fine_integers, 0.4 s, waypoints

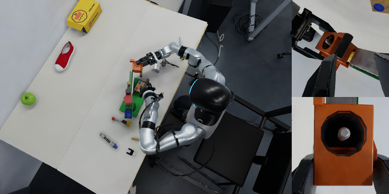R 400 -95 133, 59 81 0, 1 0 100, 46. L 313 -3 149, 58 -58 -58, 32 81 -49, 38. Camera 156 274 1159, 11 -21 -97, -88 -47 0
39978,-9536,13319,6125,18667,18668,4591,31331,-255,14931,1657,22980,-7807,3756

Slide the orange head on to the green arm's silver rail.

39996,-9562,13360,6161,18636,18694,77,29658,1577,14577,-2360,23160,-12402,3824
